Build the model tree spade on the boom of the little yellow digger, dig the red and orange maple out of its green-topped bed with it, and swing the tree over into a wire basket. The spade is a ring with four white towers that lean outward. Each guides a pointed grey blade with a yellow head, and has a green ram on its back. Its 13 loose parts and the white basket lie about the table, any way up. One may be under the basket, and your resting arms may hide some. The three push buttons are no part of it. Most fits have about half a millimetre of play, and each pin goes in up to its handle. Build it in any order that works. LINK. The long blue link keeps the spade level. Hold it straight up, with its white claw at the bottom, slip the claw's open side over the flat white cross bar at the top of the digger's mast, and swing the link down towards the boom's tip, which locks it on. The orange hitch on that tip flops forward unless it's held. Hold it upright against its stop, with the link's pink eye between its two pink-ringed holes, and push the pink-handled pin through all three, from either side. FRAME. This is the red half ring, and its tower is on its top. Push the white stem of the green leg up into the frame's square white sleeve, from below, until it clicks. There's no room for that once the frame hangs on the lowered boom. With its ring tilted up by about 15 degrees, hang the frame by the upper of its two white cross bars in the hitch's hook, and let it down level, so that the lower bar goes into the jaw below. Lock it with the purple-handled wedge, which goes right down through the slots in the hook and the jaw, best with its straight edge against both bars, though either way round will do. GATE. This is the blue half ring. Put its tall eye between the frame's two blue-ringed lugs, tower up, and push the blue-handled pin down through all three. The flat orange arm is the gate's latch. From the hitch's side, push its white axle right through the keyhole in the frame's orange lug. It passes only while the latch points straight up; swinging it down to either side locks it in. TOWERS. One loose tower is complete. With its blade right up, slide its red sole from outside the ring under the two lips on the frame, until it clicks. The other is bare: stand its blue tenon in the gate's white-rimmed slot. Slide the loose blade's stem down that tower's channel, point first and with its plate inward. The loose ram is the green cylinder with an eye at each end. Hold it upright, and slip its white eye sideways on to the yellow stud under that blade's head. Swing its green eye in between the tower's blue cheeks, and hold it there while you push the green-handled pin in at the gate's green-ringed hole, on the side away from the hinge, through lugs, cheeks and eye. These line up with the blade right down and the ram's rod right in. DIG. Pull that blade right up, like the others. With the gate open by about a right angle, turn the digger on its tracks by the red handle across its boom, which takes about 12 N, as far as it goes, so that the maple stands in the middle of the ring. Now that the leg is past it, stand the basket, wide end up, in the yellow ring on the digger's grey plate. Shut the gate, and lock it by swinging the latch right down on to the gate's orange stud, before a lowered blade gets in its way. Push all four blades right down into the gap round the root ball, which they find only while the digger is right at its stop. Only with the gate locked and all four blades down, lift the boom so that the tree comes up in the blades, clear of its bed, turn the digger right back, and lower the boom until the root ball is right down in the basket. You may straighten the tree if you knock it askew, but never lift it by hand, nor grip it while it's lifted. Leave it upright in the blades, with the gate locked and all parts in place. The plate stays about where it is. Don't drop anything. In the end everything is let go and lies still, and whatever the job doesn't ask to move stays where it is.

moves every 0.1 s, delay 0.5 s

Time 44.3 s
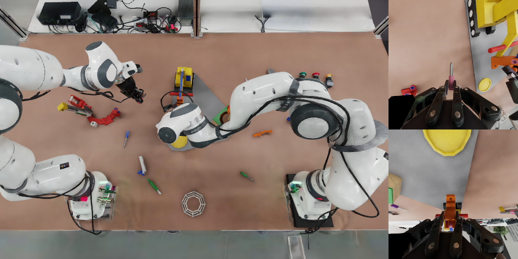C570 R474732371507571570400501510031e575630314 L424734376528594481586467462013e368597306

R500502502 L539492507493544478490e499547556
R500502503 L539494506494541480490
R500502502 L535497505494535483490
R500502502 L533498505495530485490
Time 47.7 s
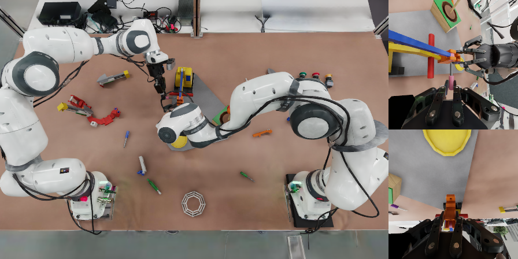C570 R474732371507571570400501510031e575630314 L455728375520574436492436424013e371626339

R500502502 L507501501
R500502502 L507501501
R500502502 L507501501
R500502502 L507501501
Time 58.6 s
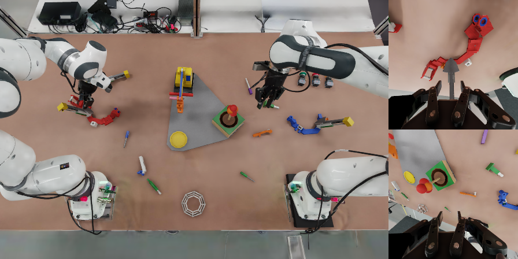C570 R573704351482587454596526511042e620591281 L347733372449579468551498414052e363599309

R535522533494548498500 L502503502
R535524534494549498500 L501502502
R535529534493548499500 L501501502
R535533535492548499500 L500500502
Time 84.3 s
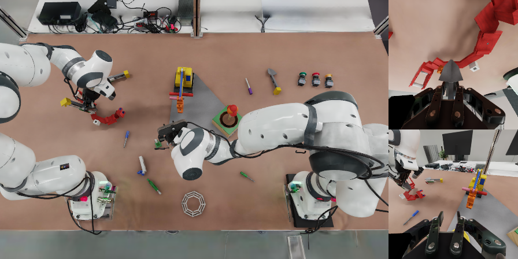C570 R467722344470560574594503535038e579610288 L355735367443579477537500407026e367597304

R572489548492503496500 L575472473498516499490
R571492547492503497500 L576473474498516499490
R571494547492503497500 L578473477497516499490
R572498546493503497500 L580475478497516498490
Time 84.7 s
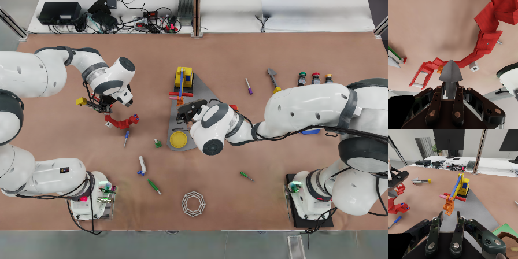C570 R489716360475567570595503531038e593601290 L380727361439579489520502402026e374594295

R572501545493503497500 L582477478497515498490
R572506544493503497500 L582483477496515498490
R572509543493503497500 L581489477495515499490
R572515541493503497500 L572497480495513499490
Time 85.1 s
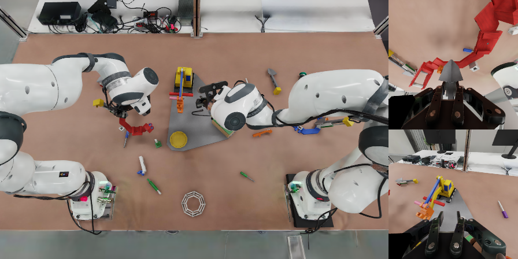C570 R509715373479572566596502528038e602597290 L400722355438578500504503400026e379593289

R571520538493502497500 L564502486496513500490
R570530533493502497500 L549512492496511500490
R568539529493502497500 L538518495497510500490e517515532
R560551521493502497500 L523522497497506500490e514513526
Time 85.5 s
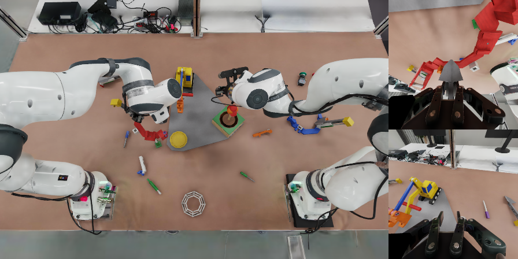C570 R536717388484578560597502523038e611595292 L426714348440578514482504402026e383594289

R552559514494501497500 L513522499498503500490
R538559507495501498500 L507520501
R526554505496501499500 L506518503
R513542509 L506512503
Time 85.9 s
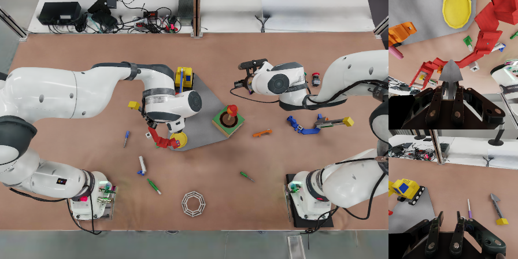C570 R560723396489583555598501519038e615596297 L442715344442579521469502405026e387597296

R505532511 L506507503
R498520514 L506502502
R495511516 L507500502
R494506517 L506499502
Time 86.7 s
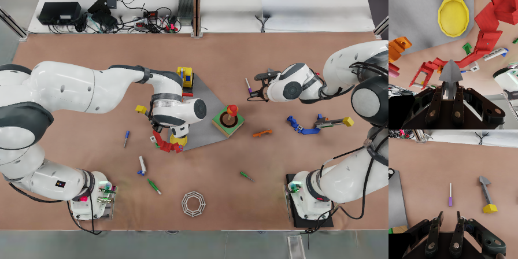C570 R580746392492588548599500517038e615602310 L444723343442579521466500406026e391600303

R499505506
R500503502
hold
R501497498
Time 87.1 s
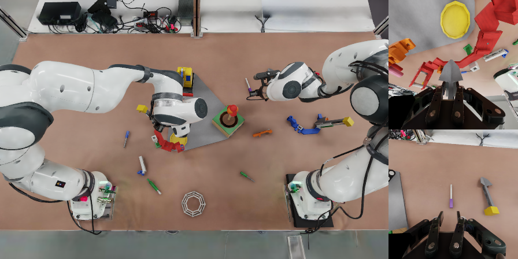C570 R579746395491587549598500517038e615603311 L445723343443579521466500406026e391600303

R501496498
R501496498
R501496498
R501496498
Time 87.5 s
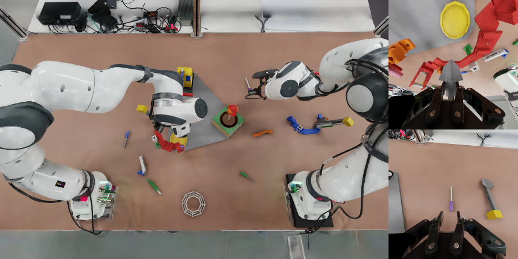C570 R578748397492587549598500517038e615605314 L445723343443579521466500406026e391601303

R501496498
R501496498
R501496498
R501497498
R502498497
R502500497
R502500498
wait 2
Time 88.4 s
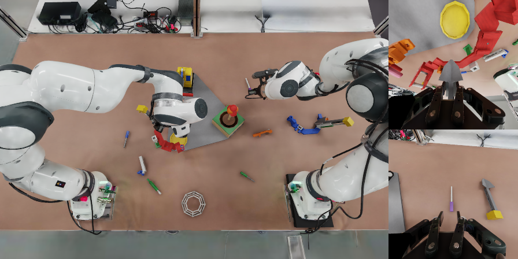C570 R578747397491587549598500517038e615605313 L445723343443579521466500406026e391601303

hold
hold
R500507505 L500503500
R499513509 L500506500501501500490
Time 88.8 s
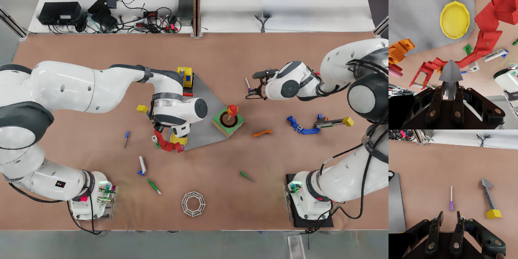C570 R578747396492587549598500517038e615604313 L445723343443579521466500406026e391601303

R498521514 L500509500
R495527517 L500512499
R493528517 L499511498
R491529517 L499510497
R490528516498500502500 L500509497
R490526515 L500507498
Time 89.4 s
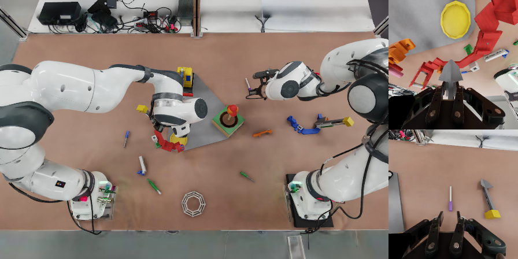C570 R580747397493586550599498517038e615605314 L445723344443579522466501406026e391601304

R490524513 L500506498
R491520511 L500505498
R492519510 L500504498
R492518510 L500503497
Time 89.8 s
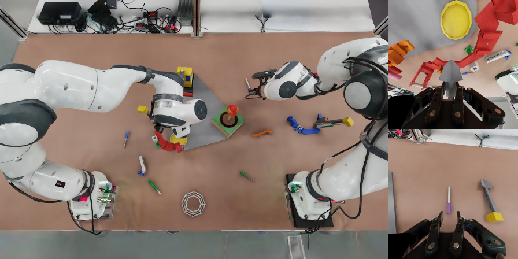C570 R580752400493586550599498517038e615608317 L445726344443579522466501406026e392602305

R492519510 L500502497
R492519510 L500502497
R492518509 L500502498
R493516508 L500502499
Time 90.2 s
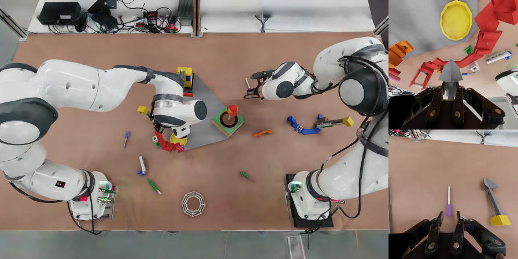C570 R579755402493586550599498517038e615610321 L445727344443579522466501406026e392602306

R493514506 L499501499
R493512506
R493511505
R493511505
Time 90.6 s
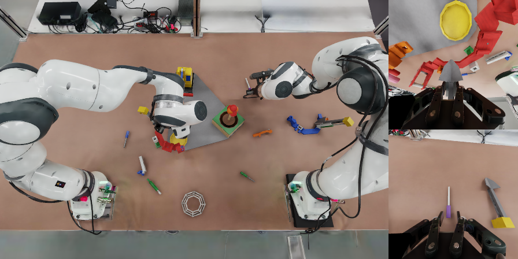C570 R579757403493586550599498517038e615612322 L445727343443579522465501406026e392602306

R494511504
R496509503
R498506501
R499501500
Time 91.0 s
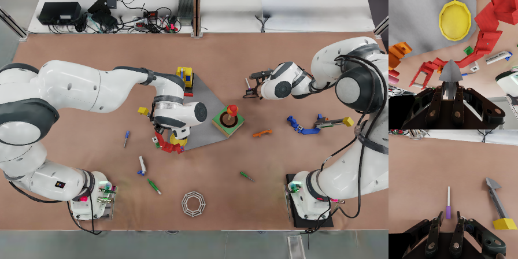C570 R579758403493586550599498517038e615613324 L445728343443579522465501406026e392602306

R499498499
R500496498
R500496498
R500496498
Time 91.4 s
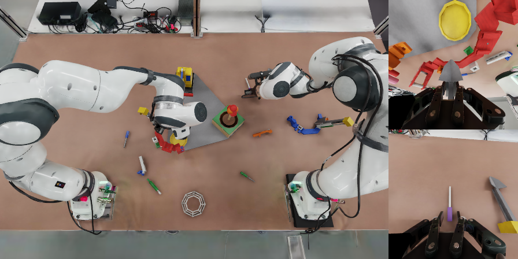C570 R577761405492587549599499517038e615615326 L445728343443579522465501406026e392602306

R501496498
R501496499
R501496499
R501496499
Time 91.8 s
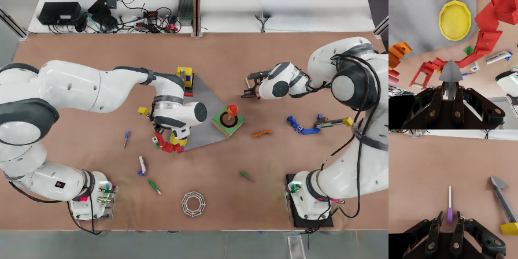C570 R577761405492587549599500517038e615616326 L445728343443579522465501406026e392602306

R502496499
R502498499
R502499498
R502500497
R502501497
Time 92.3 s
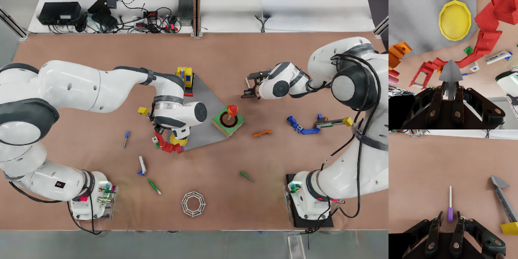C570 R577761405491587549599500517038e615616326 L445728343443579522465501406026e392602306

R502501497
R502500499
hold
hold
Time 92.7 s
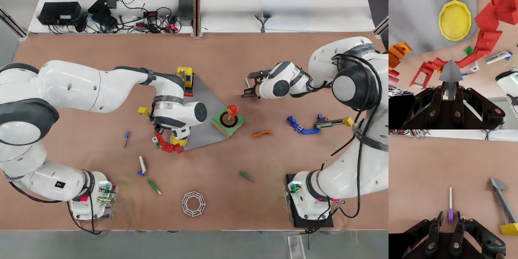C570 R577760405491587549599500517038e615615326 L445728343443579522465501406026e392602306

hold
hold
hold
hold
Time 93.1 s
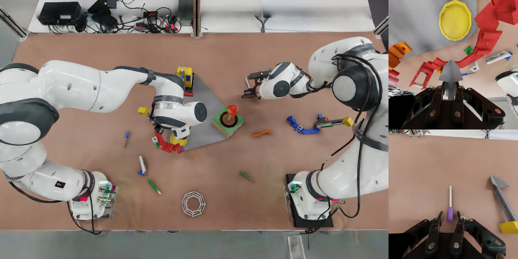C570 R577760404491587549599500517038e615615326 L445728343443579522465501406026e392602306

L500503500
L500507500
L500510500500500499490
L500514500
L500516500
L500517501
L501515501
L501517501
L500518500499499499490
L500518500
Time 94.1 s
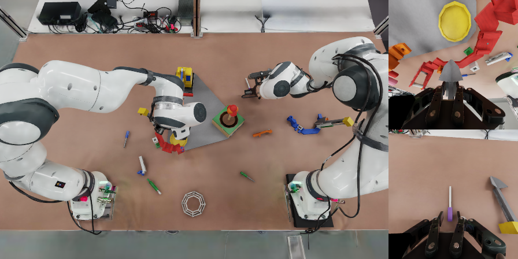C570 R577760405492587549599500517038e615615326 L445729343444580522465502406026e392602306

L499518499
L499518499
L500515500
L500515500
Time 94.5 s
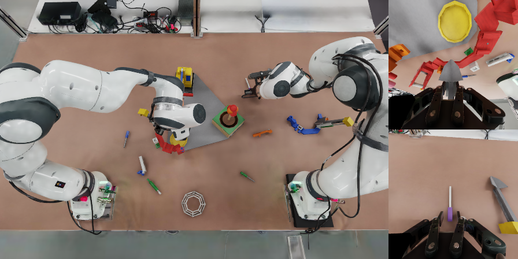C570 R577760405492587549599500517038e615615326 L445731343444580522465502406026e393603307

L500515500
L500515499
L500515499
L500515499
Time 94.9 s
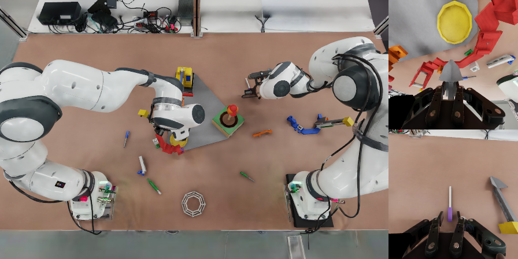C570 R577760405492587549599500517038e615615326 L445733343444580522465502406026e393603308

L500514499
L500514499
L500514499
L500507499
L500500499
L500490499
L500480500
L500465500
L500452499
L499443497
L498439496
L497447495
L497456494
L497470493497501501490
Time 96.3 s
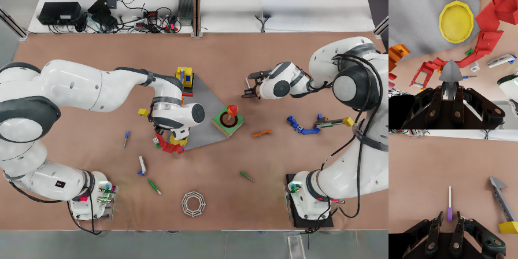C570 R577760405492587549599500517038e615615326 L445730344445581522466503406026e391602305

L497481493496501501490
L497488493496500501490
L497492492495500502490
L497493492495500502490
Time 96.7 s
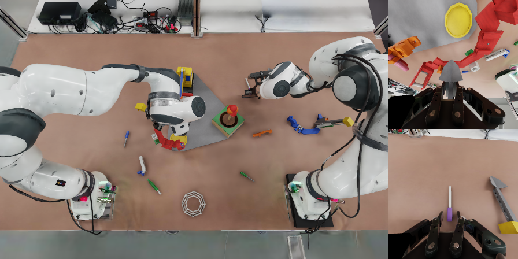C570 R577760405492587549599500517038e615615326 L445716345445580524466505406026e389598298

L497492492495500502490
L499492494496500501490
L500492497
L501493499
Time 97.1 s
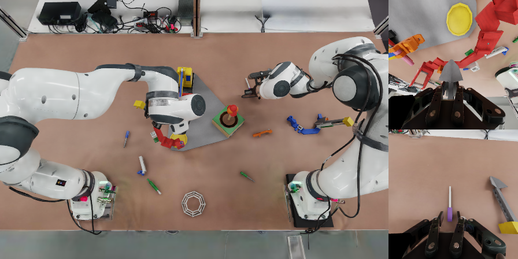C570 R577760405492587549599500517038e615615326 L445714345446580525465506406026e388596295

L501495500
L500498500
hold
hold
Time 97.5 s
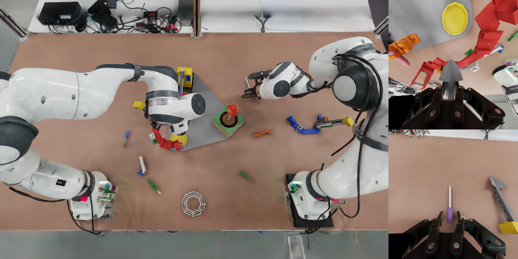C570 R577760405492587549599500517038e615615326 L444713343444580522465501406026e387596294

L500502500
L500502500
L500502500
L500502500
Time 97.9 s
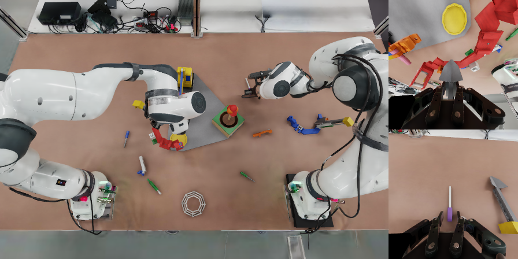C570 R577760405492587549599500517038e615615326 L445711343445580522465501406026e387596293

L500502500
L500502500
L500502500
L500502500
L500502500
L500502500
L500502500
hold
L501500500500501500490e501500499
L502496500498504501490e501499494
L505489498496509502490e501497486
L509479496494514502490e500494476
L514466494493518501490e496492466
L517453492492521500490e490489458
L519444490492524498490e482487454
L518440487491525496490e475487455
L516441485491524495490e470489461
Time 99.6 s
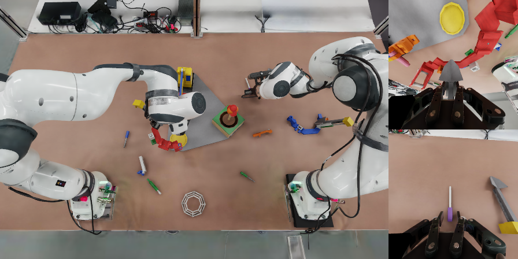C570 R577760405492587549599500517038e615615326 L445712342444580521461498408026e387596292

L513447484491522495490e470491469
L510458486491518496490e473494479
L507471489493513497490e480496488
L504484494496508498490e489498495
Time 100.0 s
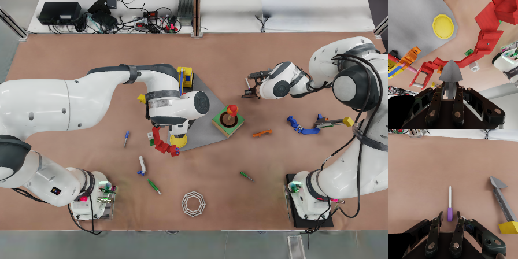C570 R577760405492587549599500517038e615615326 L450703340448582524443488418026e386594285

L502493498498504499490
L501498499
hold
hold
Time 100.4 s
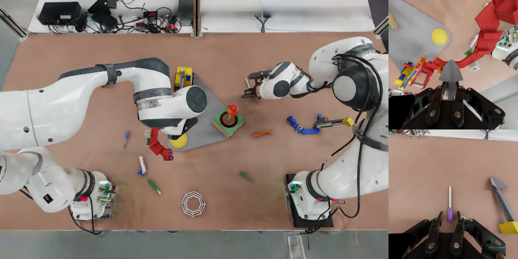C570 R577760405492587549599500517038e615615326 L454688336458586527427485434026e379591276

hold
hold
hold
hold
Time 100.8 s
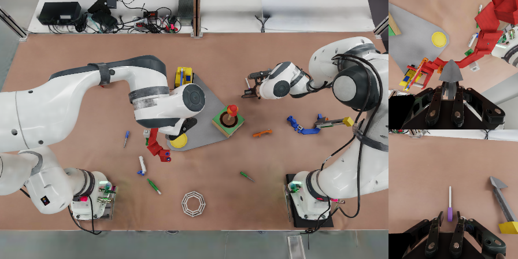C570 R577760405492587549599500517038e615615326 L455686335460587527424484437026e377591274

hold
hold
L500507500
L500516500
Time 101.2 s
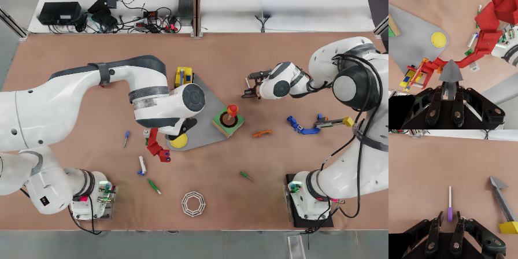C570 R577760405492587549599500517038e615615326 L455686335460588527423484438026e377591275

L500533500
L501549501
L501565501
L502574502
L502570505
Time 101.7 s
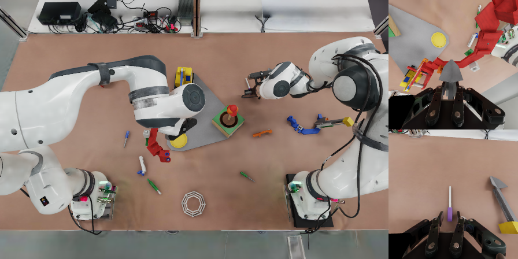C570 R577760405492587549599500517038e615615326 L455686334460588526423483438026e377591275

L502561509503498501490
L502544517504499501490
L503530522504500500490
L503519525505500500490
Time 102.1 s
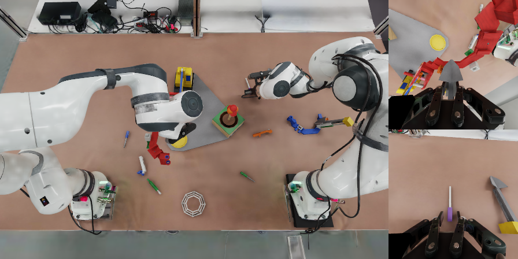C570 R577760405492587549599500517038e615615326 L455700333461589525422483439026e380591277

L503514526505500500490
L503508521505500500490
L504506516505500500490
L505504512505500500490
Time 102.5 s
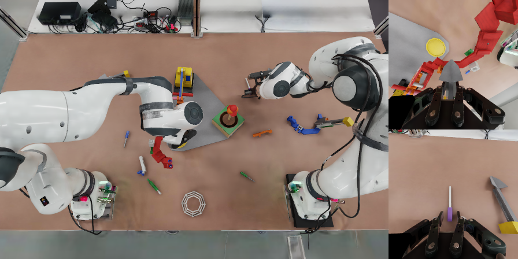C570 R577760405492587549599500517038e615615326 L455716334460589522423480439026e386593282

L505504511504500500490
L505504510504500500490
L504504510504500500490
L504504508504500500490
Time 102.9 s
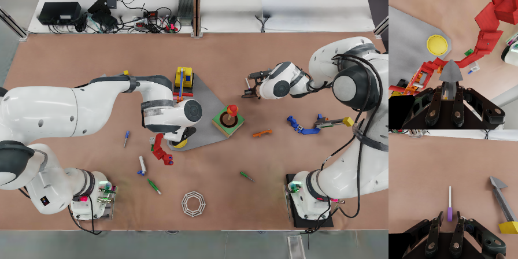C570 R577760405492587549599500517038e615615326 L454718338460589523423481439026e388594284

L503504505
L502503502
hold
hold
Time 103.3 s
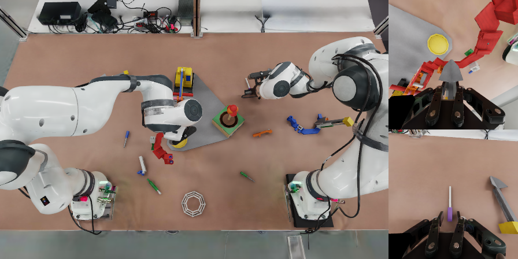C570 R577760405492587549599500517038e615615326 L455718339460588524423482439026e389594284

L500498499
L499497499
L498498499
L498498500
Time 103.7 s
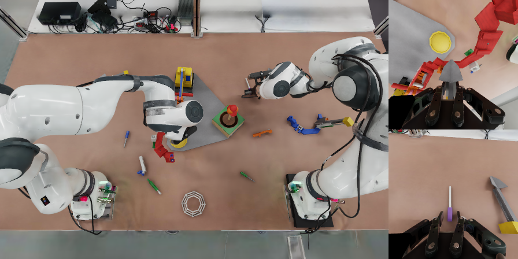C570 R577760405492587549599500517038e615615326 L456720341460588526423483438026e390595285

L498498500
L498498499
L498498499
L498498499
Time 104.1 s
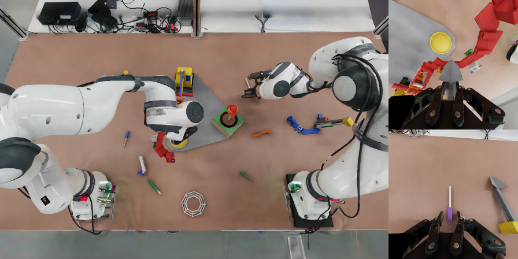C570 R577760405492587549599500517038e615615326 L456719341460588526423484438026e390595285

L498498499
L498498499
L498498499
L498499499
L498499499
L497500499
L497500499
L498500499
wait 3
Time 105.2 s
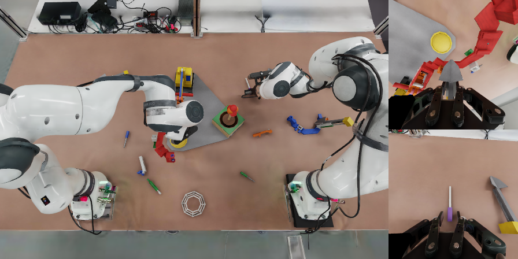C570 R577760405492587549599500517038e615615326 L456719341460588527423484438026e390595285

hold
R499500500500499500462
R500500499500499500462
R500500499499499500463
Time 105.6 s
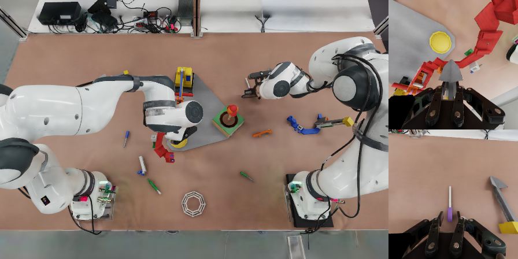C570 R577760405492587549599500517038e615615326 L455719340460588527423484438026e390595285

R500500499499499500478
R500500499499499500487
R499500499499499500487
R499500499499500500487
hold
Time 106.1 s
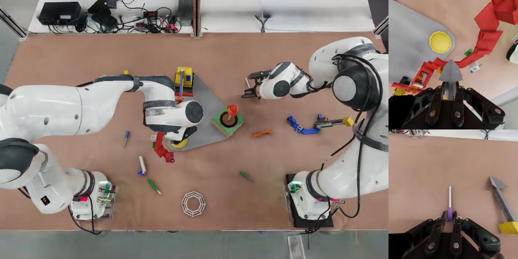C570 R577760405492587549599500517013e615615326 L455719340460588527423484438026e390595285

hold
hold
hold
R500494500
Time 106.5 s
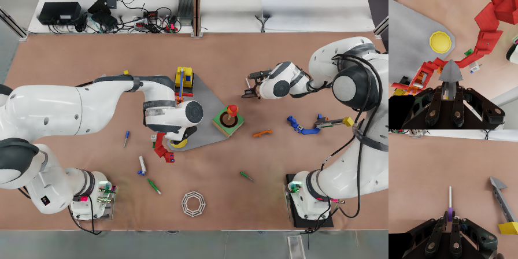C570 R577760405492587549599500517013e615615326 L455719340460588527423484438026e390595285

R500488500
R501479500
R501470500
R502467500
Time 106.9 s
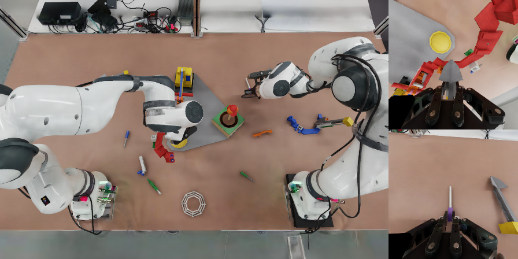C570 R577760405492587549599500517013e615615326 L455719340460588527423484438026e390595285

R503467498
R505475494
R506484491
R507490489
